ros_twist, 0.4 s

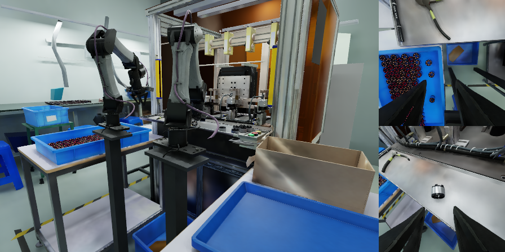R 346 -3 189, 57 58 -58, 60 -78 -18, 48. L 238 341 258, 26 4 -96, 0 -100 -4, 48. Camera -444 -705 376, 71 67 -21, 69 -73 0

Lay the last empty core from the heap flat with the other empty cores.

right_twist: {linear: {x: 0.009, y: 0.016, z: -0.013}, angular: {x: -0.01, y: 0.00, z: 0.00}}
right_gripper: {position: 0.049}
left_twist: {linear: {x: -0.008, y: 0.041, z: 0.002}, angular: {x: -0.03, y: -0.01, z: 0.07}}
left_gripper: {position: 0.049}
